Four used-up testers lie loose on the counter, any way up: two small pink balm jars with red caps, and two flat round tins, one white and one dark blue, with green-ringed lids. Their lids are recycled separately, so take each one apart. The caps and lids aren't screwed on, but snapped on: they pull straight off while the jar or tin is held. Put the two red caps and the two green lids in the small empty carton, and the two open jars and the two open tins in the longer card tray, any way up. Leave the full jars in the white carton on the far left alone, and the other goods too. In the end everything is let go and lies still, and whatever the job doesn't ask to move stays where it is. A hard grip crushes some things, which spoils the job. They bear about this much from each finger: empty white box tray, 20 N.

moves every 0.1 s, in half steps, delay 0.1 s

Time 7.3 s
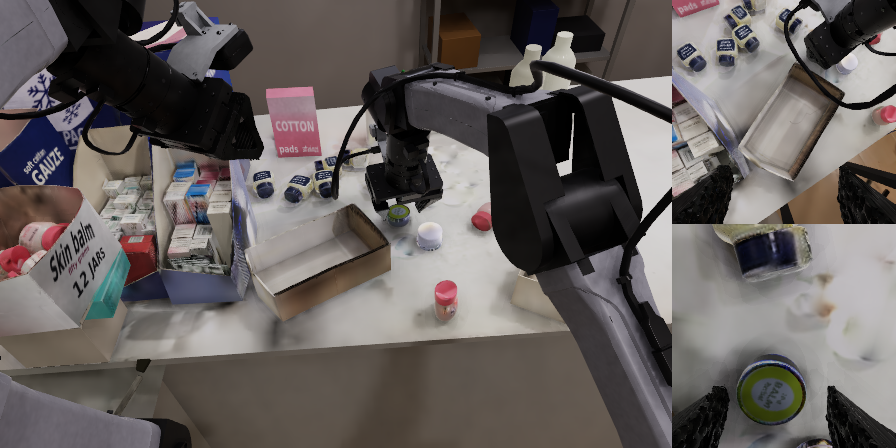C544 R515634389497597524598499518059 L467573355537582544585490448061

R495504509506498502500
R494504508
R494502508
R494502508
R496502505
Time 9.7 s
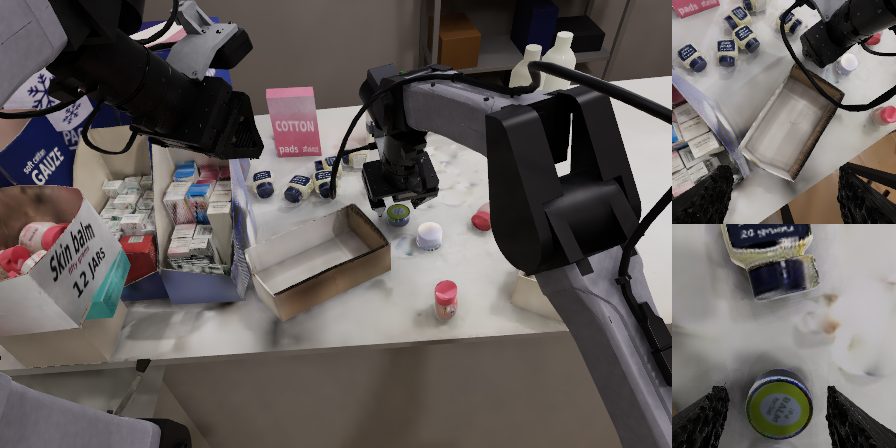C544 R514633391495596527598500519059 L467573356537582544585490448061

R501504498
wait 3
R500506500
R503508500
R503508500
R503510497
R503510497
R503510497
R503510497
R503510497
R503510497
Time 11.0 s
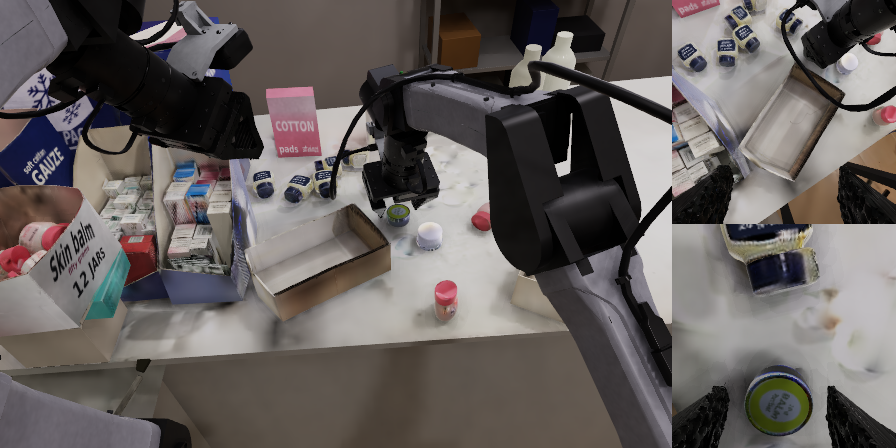C544 R514634390496596526598499519059 L467573356537582544585490448061

R501506498
hold
R501498506
R499496507
R501496506
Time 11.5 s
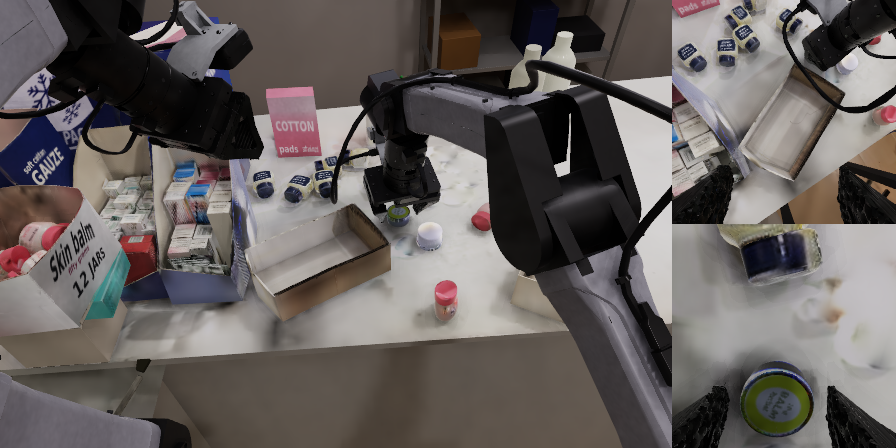C544 R514635389496597525598499519059 L467573356537582544585490448061

R499496504
R500496503
hold
hold
hold
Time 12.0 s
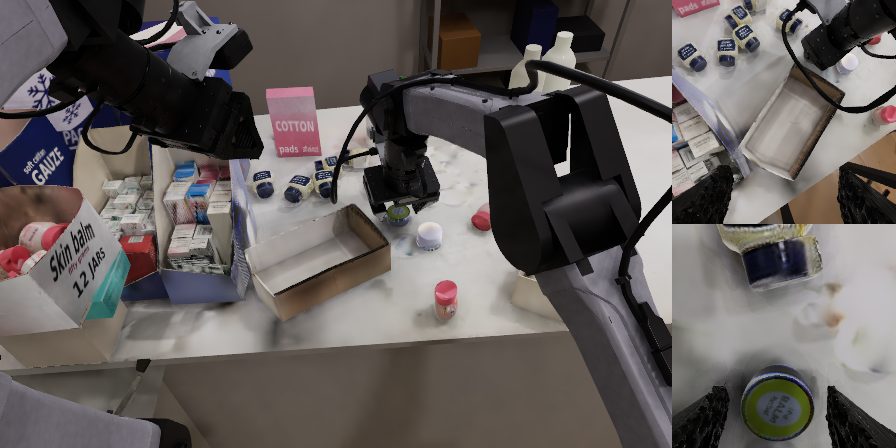C544 R514635390496597526598499519059 L467573356537582544585490448061

hold
R500496500500500500469
R500496500500502500469
R500496500500502500484
R502496501500502500490
R502496501500502500490
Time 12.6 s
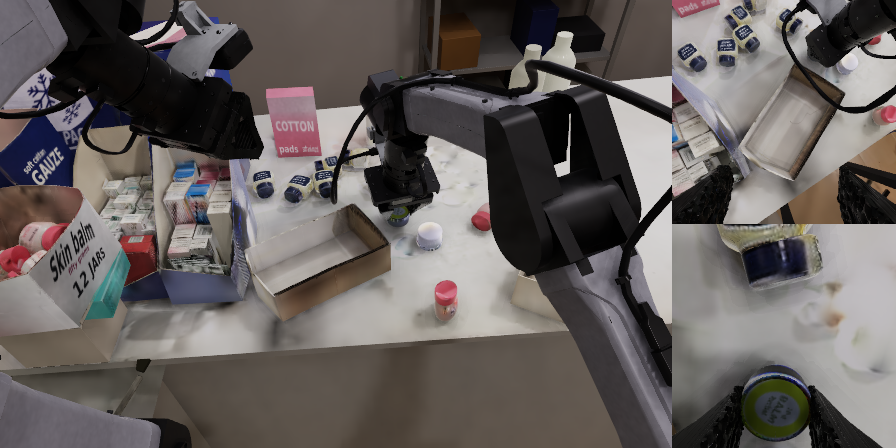C544 R514635390496597526598499519038 L467573356537582544585490448061

R500496500500500500490
R500468497498502509490 L523518506502512494500
R501438493496504517490 L546536514503524490500
R501424486492506532490 L569552520507536485500
R507412482490510544490 L586562523508546481500
R513412477490514551490 L591556524512550476500
R515428466486514553490 L593548528516552474500
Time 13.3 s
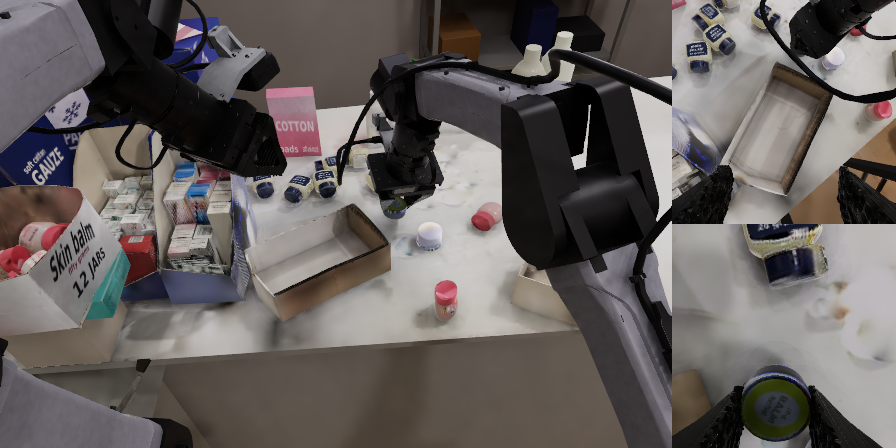C544 R514626389480595524597516517038 L475583358547581536575486436061

R508450452482512555490 L594546527517552473500
R500460452482510557490 L596546524518554471500
R497460456484510559490 L595546520517554470500
R496450466489512561490 L593546518517554470500
R497442472492512561490 L593544516517554470500
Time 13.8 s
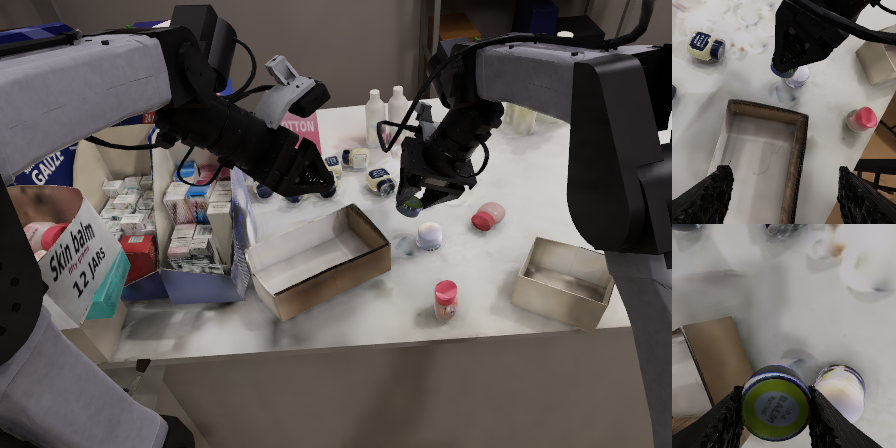C544 R518620379454588514589546504038 L489594364564573525553481417061

R497438472494512562490 L594546511517554470500
R491448485498508547490 L570528502514540476500
R491452485498506544490 L566520501513536477500
R491454485497506542490 L560512502513534477500
R496458479495506542490 L562518503510536478500
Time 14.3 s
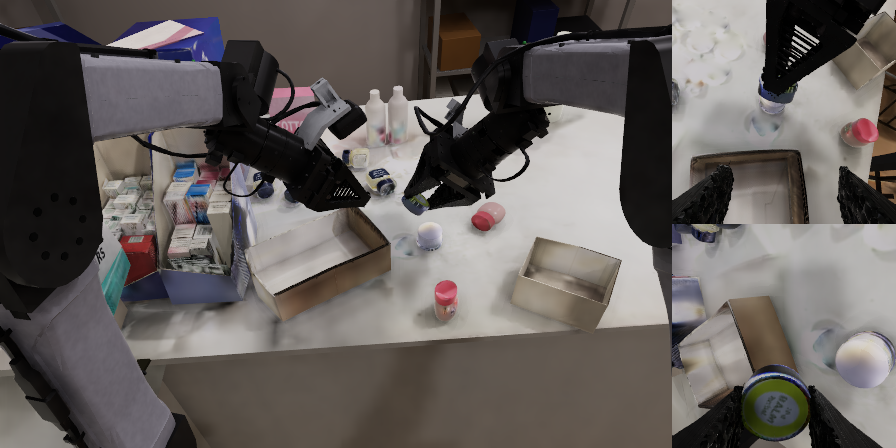C544 R518614373434574513574567496038 L501603366574566512532482407061

R500462487496506533490 L550510502509528479500
R499462492499504530490 L544498500509526479500
R496464492501504527490 L542492498509524479500
R498466490500504526490 L542496498508524481500
R501466493500504523490 L539500493507522482500
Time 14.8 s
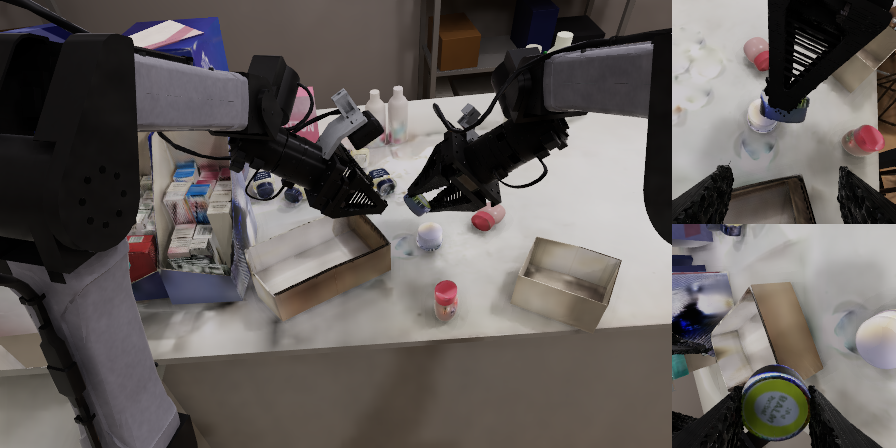C544 R519612370425565513564576491038 L506607368579562505520483404061

R501466496500504523490 L535500492505520484500
R502470494501502521490 L533496494505518484500
R502472491499502520490 L534498496505518484500
R502472491499502520490 L533498494504518483500
R501474493501502518490 L529496493503516484500
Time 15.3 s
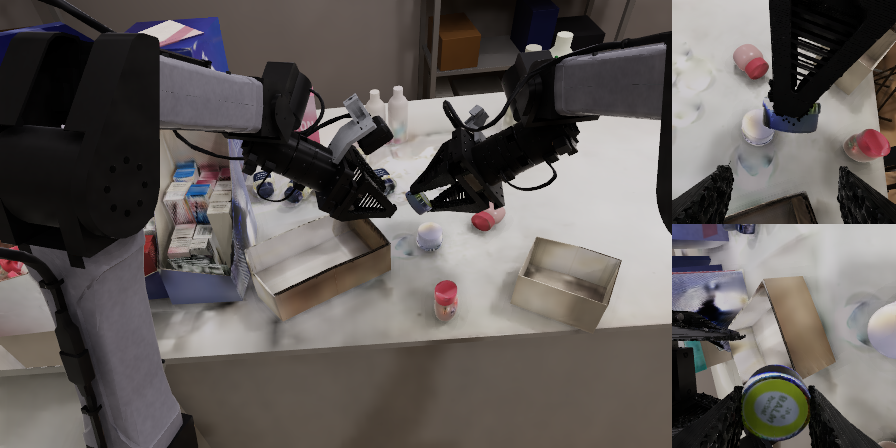C544 R519610369421559514558581489038 L510609368580560501513484402061

R501476496502502514490 L523492490501512486500
R501478498503502513490 L520488491503510487500
R503478500502502510490 L519488489503510487500
R501480498502500510490 L519488489502510488500
R501480498502500510490 L517490488502510488500
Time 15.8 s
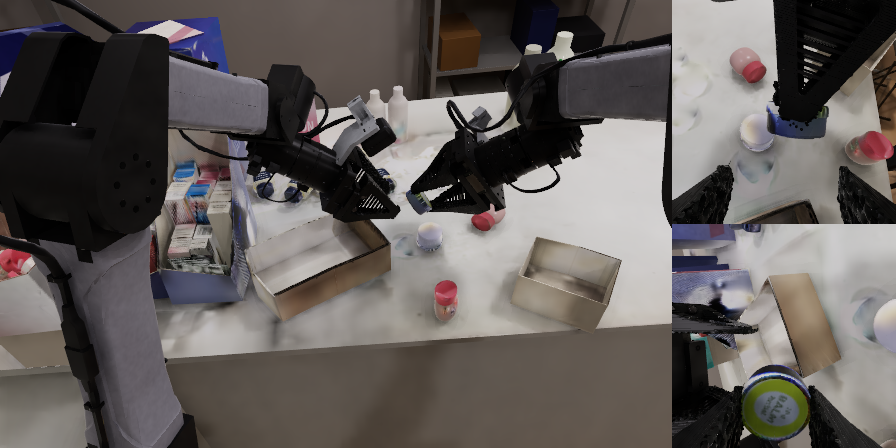C544 R519609369419557514556582489038 L511609368581558499510485402061

R501482498502500507490 L515492491500508490500
R501488498 L509494495499504492500
R500496500 L505498497
hold
L500504497
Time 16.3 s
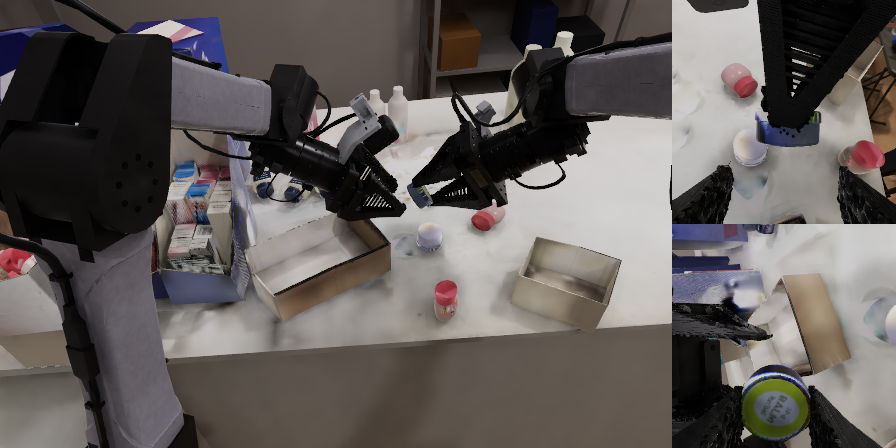C544 R519606369417554515553584490038 L513607368584554497506485401061

L498506499
L497506497
L497506497
L498506496
L497504497
L497504497
L497504497
L508506496
L517508495
L521510496
L516510500
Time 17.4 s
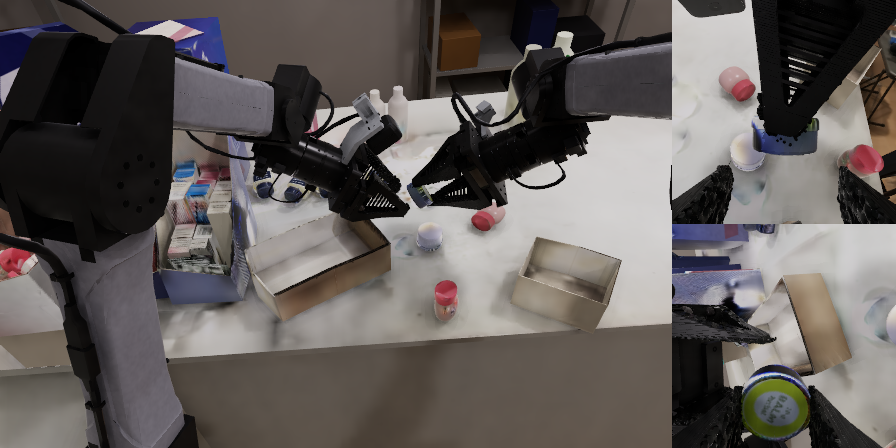C544 R519606369417554515553584490038 L515608367584553496505484401061

L512510504
L512508504
L515508504
L517508504
L512510507
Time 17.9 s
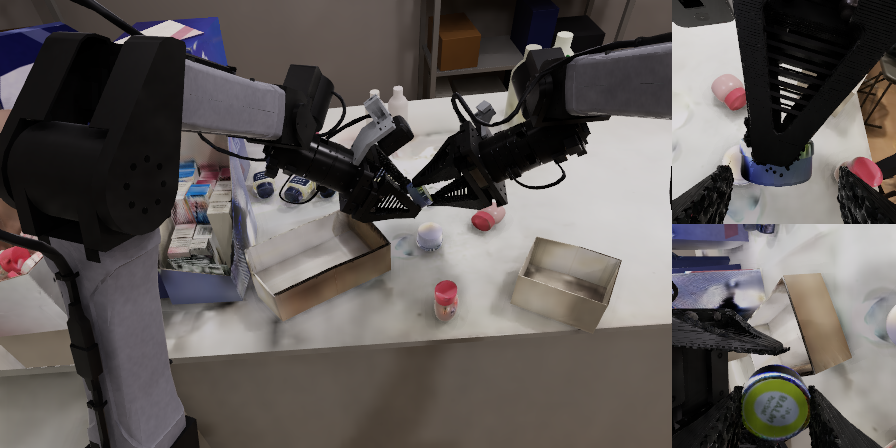C544 R519606369417554515553584490038 L518608366585553495505483401061

L505508509502496504500
L501508511503496505500
L500506510503496505500
L498506509503496505500
L497506510503496505500
L497506510503496505500
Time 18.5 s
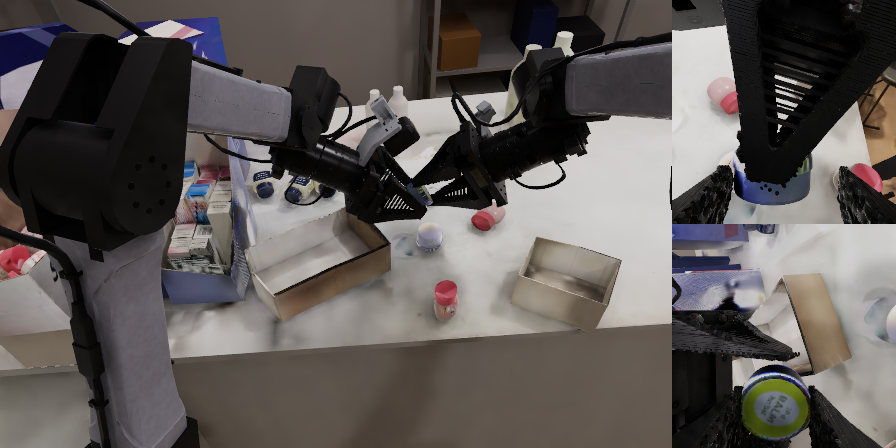C544 R519606369417554515553584490038 L519608366585553495505483402061

L498506509503498505500
L499504507
L501502506
L502498504
L500494503
